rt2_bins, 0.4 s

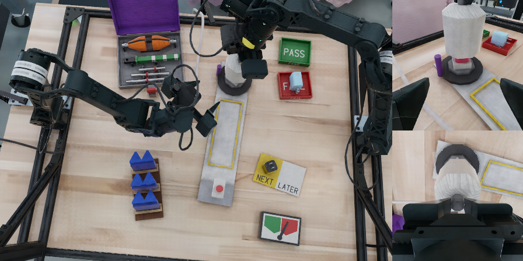R 175 -65 158, -3 20 -98, -99 -15 0, 18. L 86 22 91, 67 -64 -37, -69 -72 0, 79. Camera -258 27 964, 26 2 -97, 8 -100 0

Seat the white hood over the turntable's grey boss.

0 128 128 118 128 128 128 242 128 128 128 128 128 128 0
